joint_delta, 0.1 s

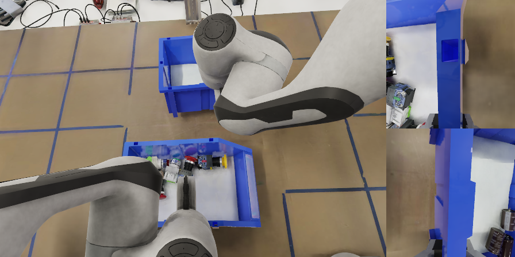R joints 10 18 21 -128 -38 149 13, 489 -81 177, 25 -11 -96, 97 8 24, 7. L joints -35 -6 -35 -160 26 155 42, 148 18 164, 24 5 -97, -97 2 -24, 7. Camera 112 -24 752, 41 4 -91, -3 -100 -5

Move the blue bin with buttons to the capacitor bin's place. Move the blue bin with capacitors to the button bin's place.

R556556490552464485578493 L502560472557561447431493
